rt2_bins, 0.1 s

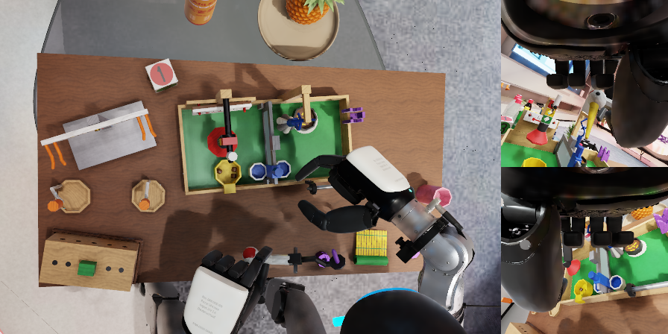R 248 -23 340, -13 68 -73, -99 -10 8, 32, tips -30 -74 205, -28 -122 215, -11 -72 124, 12 -75 124, 33 -86 130. L 148 37 361, 58 -67 -46, 68 9 72, 12, tips 3 90 195, 4 119 204, 10 76 122, 32 81 120, 54 87 122. Camera 314 189 1016, -4 -18 -98, 3 -98 18

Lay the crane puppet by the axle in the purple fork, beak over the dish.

0 128 128 128 127 128 128 178 128 128 128 128 128 128 128 128 128 128 128 128 128 128 128 129 127 126 141 121 127 255 128 128 128 128 128 128 128 128 128 128 128 128 128 128 128
